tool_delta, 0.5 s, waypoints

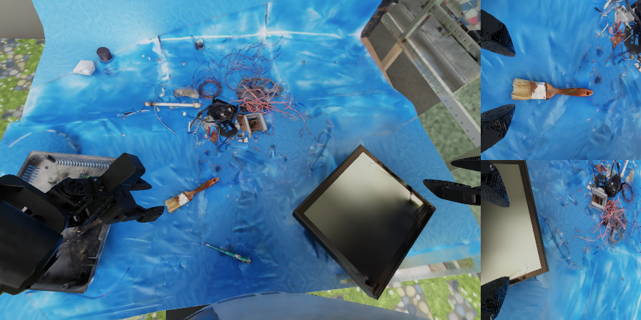R 480 388 165, -23 83 51, 88 -4 47, 92. L -187 591 139, 36 89 28, 61 1 -79, 67. Camera 679, 8 91 41, 100 -9 0

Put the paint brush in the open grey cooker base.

L528527577495494506499
